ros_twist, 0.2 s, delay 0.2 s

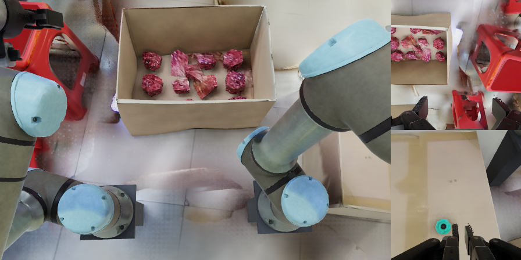R 265 -570 490, -38 9 -92, 22 98 1, 12. L 368 322 814, 48 0 -88, 0 100 -1, 88. Camera -47 4 1377, 29 -1 -96, -4 -100 0

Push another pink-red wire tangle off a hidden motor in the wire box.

right_twist: {linear: {x: 0.112, y: 0.148, z: 0.122}, angular: {x: 0.04, y: -0.12, z: 0.44}}
right_gripper: {position: 0.000}
left_twist: {linear: {x: 0.000, y: 0.000, z: 0.000}, angular: {x: 0.00, y: 0.00, z: 0.00}}
left_gripper: {position: 0.088}
